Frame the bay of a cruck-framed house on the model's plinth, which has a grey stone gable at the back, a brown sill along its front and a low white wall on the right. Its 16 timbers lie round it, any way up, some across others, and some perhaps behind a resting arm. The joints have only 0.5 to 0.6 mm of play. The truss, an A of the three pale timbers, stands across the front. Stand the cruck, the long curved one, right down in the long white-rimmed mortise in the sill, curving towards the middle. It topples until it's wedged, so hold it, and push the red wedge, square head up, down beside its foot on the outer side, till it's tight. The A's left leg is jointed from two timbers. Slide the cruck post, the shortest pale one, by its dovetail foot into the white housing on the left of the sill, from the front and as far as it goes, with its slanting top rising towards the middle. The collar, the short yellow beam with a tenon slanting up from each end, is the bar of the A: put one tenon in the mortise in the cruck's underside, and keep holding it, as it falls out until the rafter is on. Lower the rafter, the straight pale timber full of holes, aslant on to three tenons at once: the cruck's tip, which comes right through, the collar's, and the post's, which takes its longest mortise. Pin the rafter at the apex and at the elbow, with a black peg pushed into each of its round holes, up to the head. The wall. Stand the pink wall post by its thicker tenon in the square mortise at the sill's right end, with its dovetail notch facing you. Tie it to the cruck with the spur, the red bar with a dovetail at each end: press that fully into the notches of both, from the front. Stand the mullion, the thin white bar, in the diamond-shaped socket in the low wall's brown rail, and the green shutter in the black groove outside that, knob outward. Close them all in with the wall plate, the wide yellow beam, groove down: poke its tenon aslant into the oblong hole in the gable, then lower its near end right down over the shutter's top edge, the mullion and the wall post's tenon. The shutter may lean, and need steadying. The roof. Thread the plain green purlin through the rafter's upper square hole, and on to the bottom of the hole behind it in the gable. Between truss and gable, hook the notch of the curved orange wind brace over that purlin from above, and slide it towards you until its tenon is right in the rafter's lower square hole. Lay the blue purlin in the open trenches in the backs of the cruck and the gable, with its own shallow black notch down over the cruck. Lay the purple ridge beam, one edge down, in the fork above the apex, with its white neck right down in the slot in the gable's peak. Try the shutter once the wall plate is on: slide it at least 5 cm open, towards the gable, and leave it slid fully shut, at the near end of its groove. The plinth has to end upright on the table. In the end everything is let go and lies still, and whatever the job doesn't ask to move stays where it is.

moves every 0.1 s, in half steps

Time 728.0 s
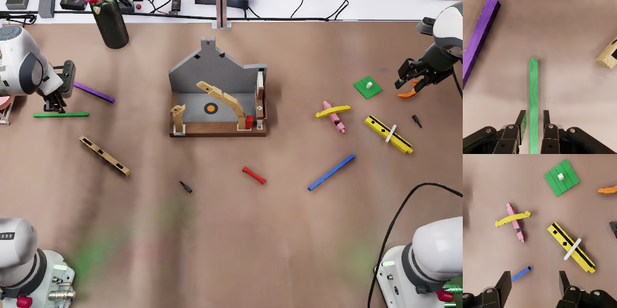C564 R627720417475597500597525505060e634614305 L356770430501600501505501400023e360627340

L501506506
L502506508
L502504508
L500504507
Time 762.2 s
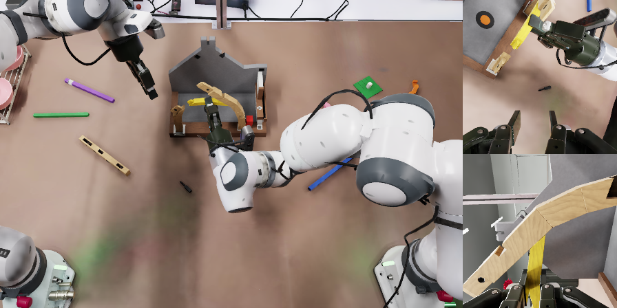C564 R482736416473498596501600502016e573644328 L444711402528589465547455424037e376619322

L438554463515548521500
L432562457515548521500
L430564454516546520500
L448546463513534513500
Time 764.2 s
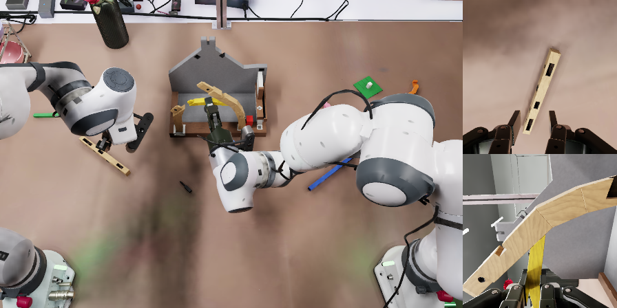C564 R482736416473498596501600502016e572644328 L406754388467594509465496406037e375615307

L463552484522542518500
L475536487516528512500
L482536491512524510500
L484534499511520509500
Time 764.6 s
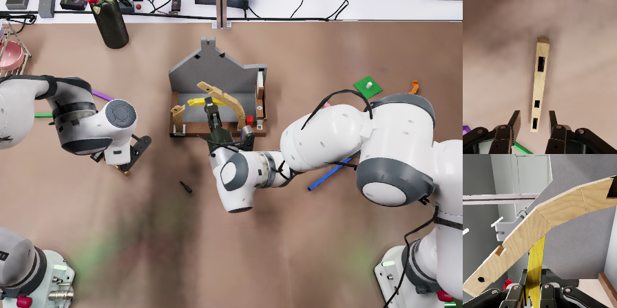C564 R482736416473498596501600502016e572644328 L402759386462590523447500415037e376615307

L485534505511518509500
L489538503507512507500
L493540500503504502500
L496538502502500501500
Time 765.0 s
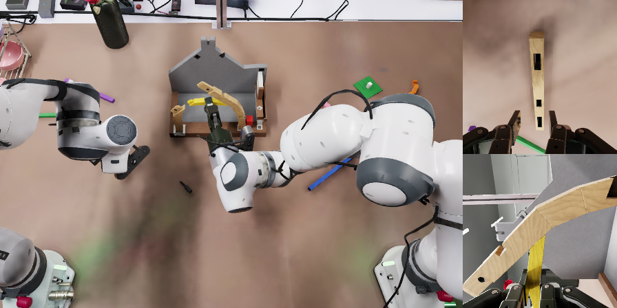C564 R482736416473498596501600502016e572644328 L401763387461587531440501420037e376616310

L496534502
L495532504501498498500
L496530507
L497526508
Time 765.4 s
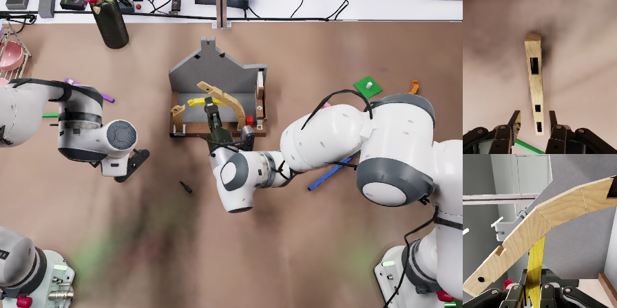C564 R482736416473498596501600502016e572644328 L400766387461586532439501421037e377616313

L499522506
L500516507
L500512507
L502512508
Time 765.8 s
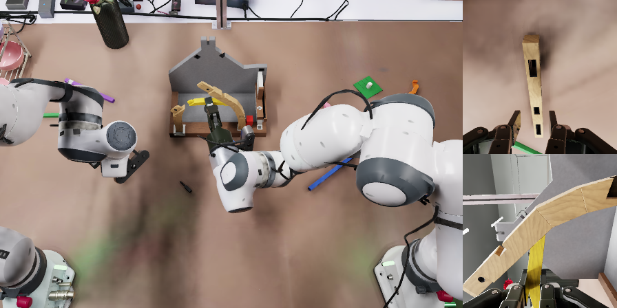C564 R482736416473498596501600502016e572644328 L400767387461586531439501421037e377617314

L502510508
L500510507
L500510507
L500506504
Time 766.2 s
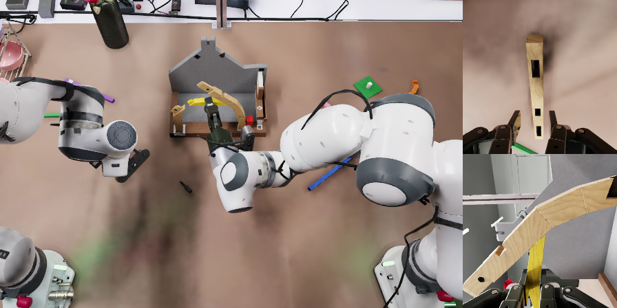C564 R482736416473498596501600502016e572644328 L400768387461587531440502420037e377617315

L501504503
hold
hold
L501496498
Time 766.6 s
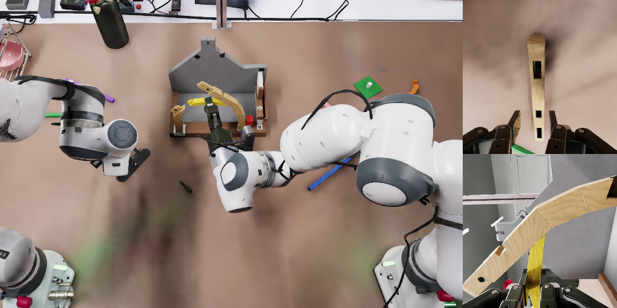C564 R482736416473498596501600502016e572644328 L400769388461587531441502419037e377618317

L499496497
L499496497
L499496497
L499496497
L499496497
L499496497
L496512500502502501513
L492528502502502501513
L489540503499502502512
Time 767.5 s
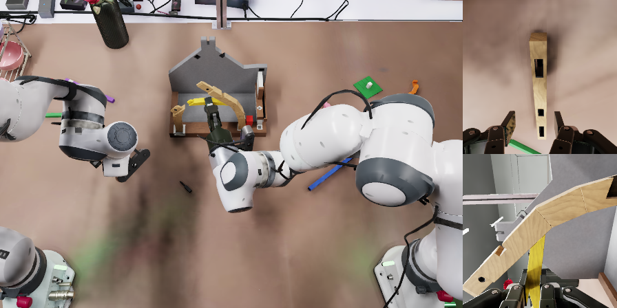C564 R482736416473498596501600502016e572644328 L399769389461586533439503421050e377618318

L487550499
L489550498494498499500
L493544503
L496538507
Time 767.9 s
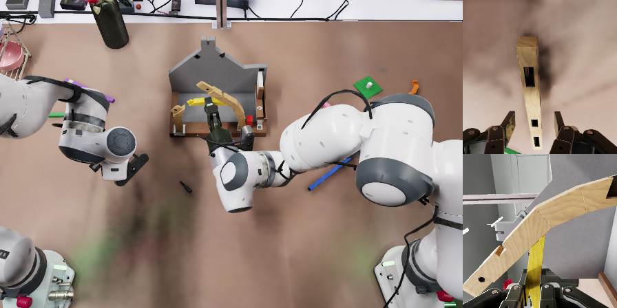C564 R482736416473498596501600502016e572644328 L398774388461586532439502421050e378619322

L498528511
L498526511
L498526511
L499526509
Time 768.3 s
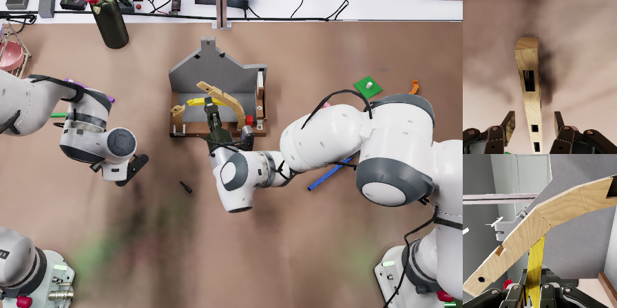C564 R482736416473498596501600502016e572644328 L397776388461586532439502421050e378621325

L499524506
L499524506
L499522506
L499518506
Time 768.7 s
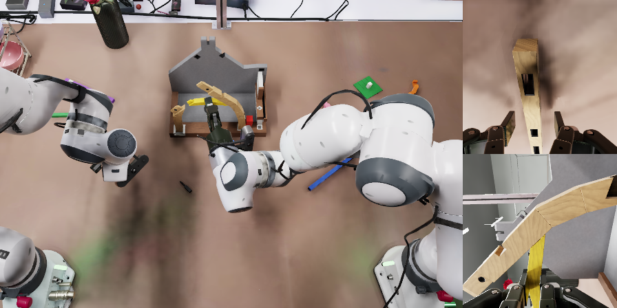C564 R482736416473498596501600502016e572644328 L397778388461586532439502421050e379621327

L500516507
L500514507
L500512507
L500512504
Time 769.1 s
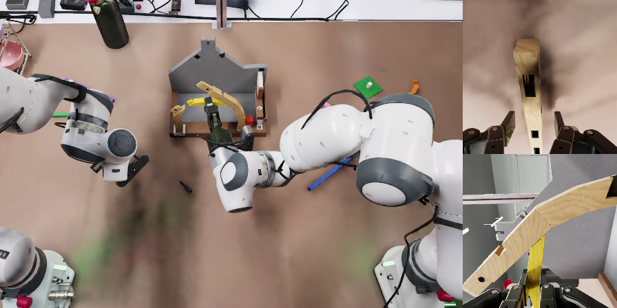C564 R482736416473498596501600502016e572644328 L397779389461586532439502421050e379622328

L500512504
L499510502
L499506502
hold
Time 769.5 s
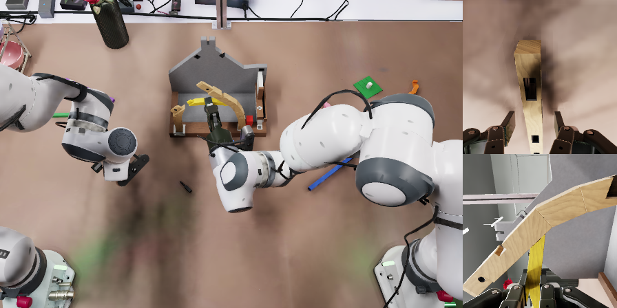C564 R482736416473498596501600502016e572644328 L397780389461587531440501420050e379623329

hold
L500496500
L500496500
L500496500
L500496500
L500496500
L500496500
L500496500
L500496500502500501460
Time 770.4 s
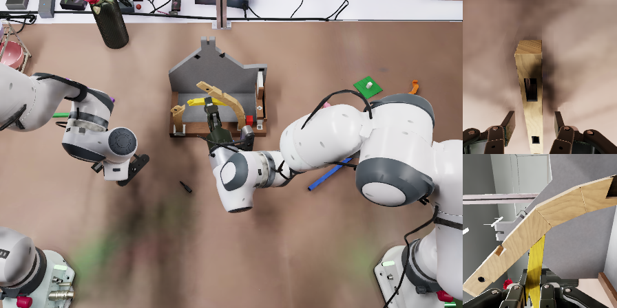C564 R482736416473498596501600502016e572644328 L397781389461587531440501420050e379623330

L500496500502500501460
L500496500502500501460
L500496500502500501466
L501496498502500501481
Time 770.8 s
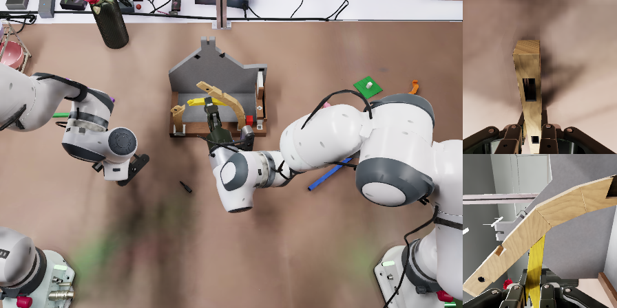C564 R482736416473498596501600502016e572644328 L397780389461587531440502420019e379623330

L501496498502500501481
L499496497501500503481
L499496497
L499496497
L498496499
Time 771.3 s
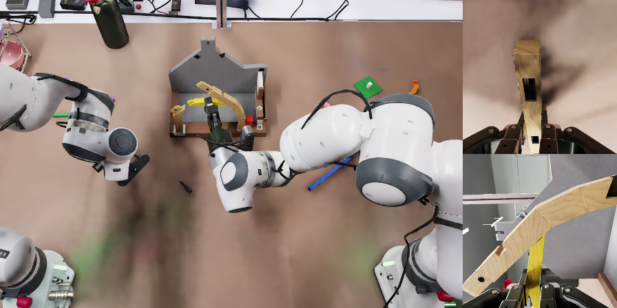C564 R482736416473498596501600502016e572644328 L397780389461587531440502420019e379623330

L497496498
L497496501
L497498501
L498498499
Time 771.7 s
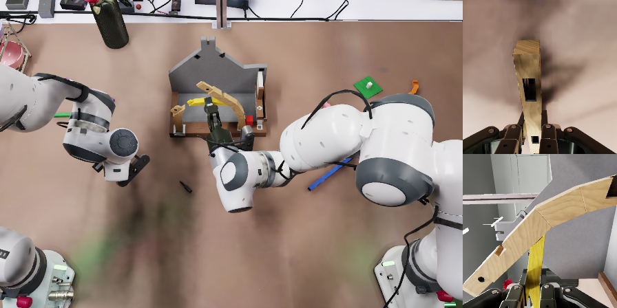C564 R482736416473498596501600502016e572644328 L397780389460586531440501420019e379623329

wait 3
L501484498
L501468498
L499454497
L498444496
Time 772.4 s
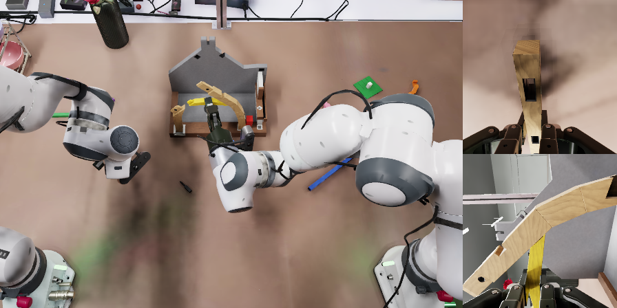C564 R482736416473498596501600502016e572644328 L398777390460586532441503419019e379621326

L495428492495498492490
L496414491491492485490
L513392499488484474490
L530374512488480466490
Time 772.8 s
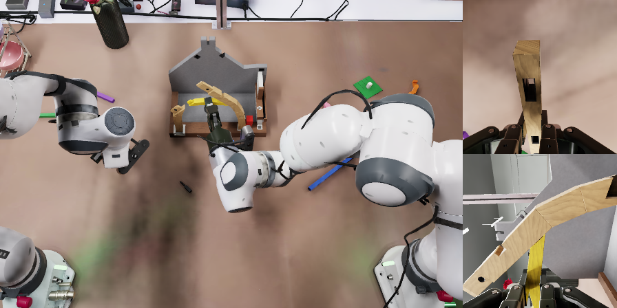C564 R482736416473498596501600502016e572644328 L400765390464590524448502415019e376617314

L551368527490480463490
L564370538493480462490
L576378548492480467490
L589386554490482470490
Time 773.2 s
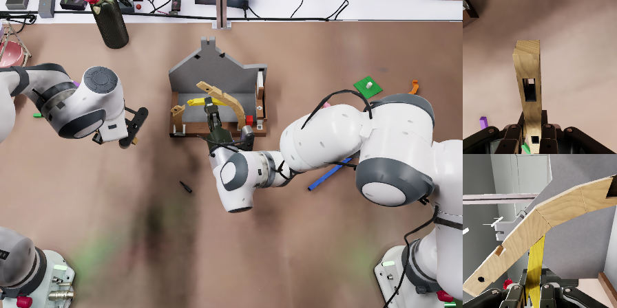C564 R482736416473498596501600502016e572644328 L410745394479596517461508408019e373614300

L598396562489482472490
L602402567486482473490
L606408571486482470490
L609414575486482470490
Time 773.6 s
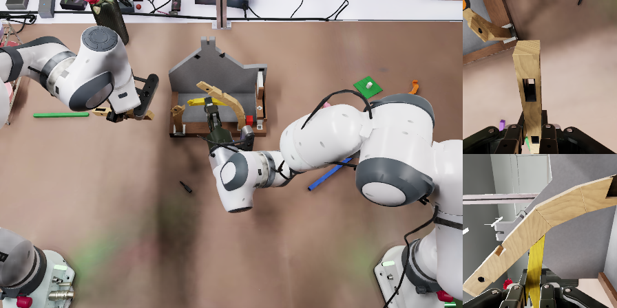C564 R482736416473498596501600502016e572644328 L425727400491599513472510404019e373614299

L616428582484480469490
L621438586481478467490
L617462581481476467490
L612482577482474468490
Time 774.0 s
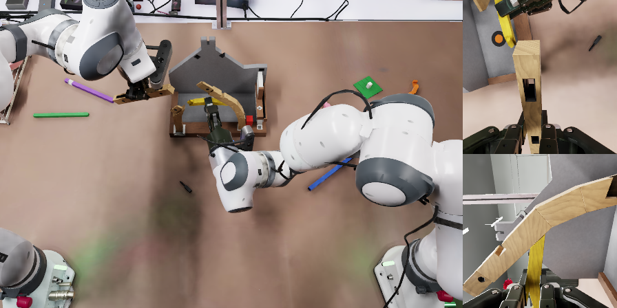C564 R482736416473498596501600502016e572644328 L442714407506600507483508402019e375615305

L592500567485476472490
L581520556485478474490
L567530547487480475490
L558534543491482478490
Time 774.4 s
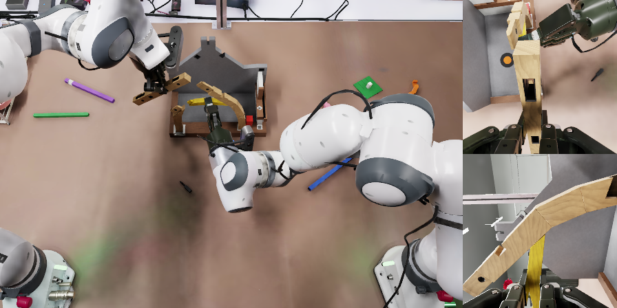C564 R482736416473498596501600502016e572644328 L453714410518598502493503400019e377616313

L543530544495486482490
L536530541497488486490
L531530541497490489490
L529530540497490489490
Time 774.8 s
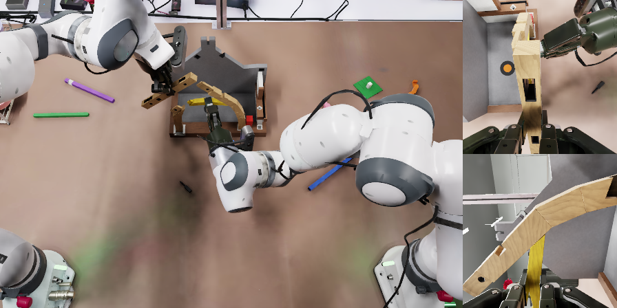C564 R482736416473498596501600502016e572644328 L458717411522598501497502400019e378617315

L528530539497490489490
L520526539498492492490
L520526539498492492490
L520526539500494493490
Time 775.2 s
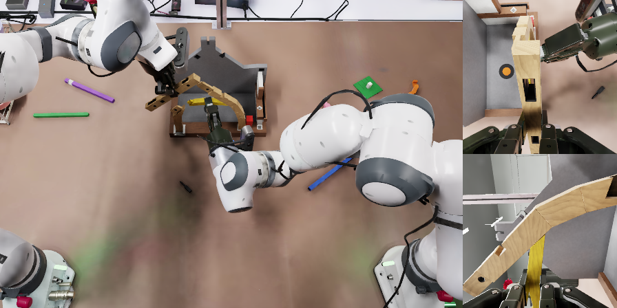C564 R482736416473498596501600502016e572644328 L460719411524597500498501400019e379618317

L523528538500494493490
L520528539499494494490
L518524539499494494490
L513520539500494496490
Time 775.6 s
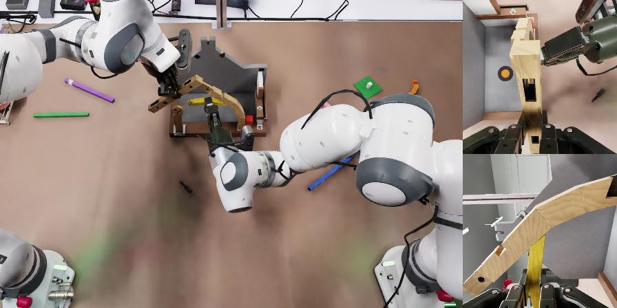C564 R482736416473498596501600502016e572644328 L461720410524597500499500400019e380618318

L511518540501494494490
L508516540501496494490
L505516534
L502514527
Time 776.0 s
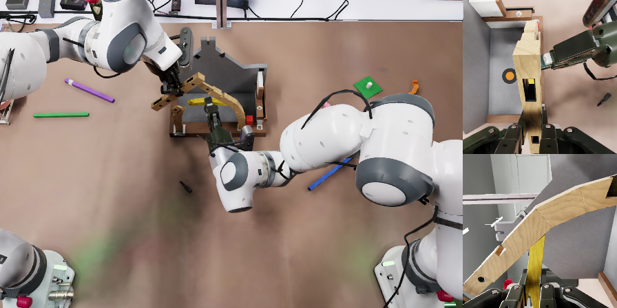C564 R482736416473498596501600502016e572644328 L463722414526597501501501400019e380619320

L498508518
L497500508
L498496499
L497492493
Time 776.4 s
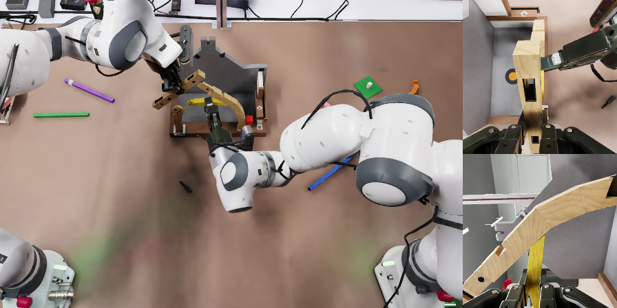C564 R482736416473498596501600502016e572644328 L463723416527596501502500400019e381620323

L497494493
L495496492
L495496492
L495496492
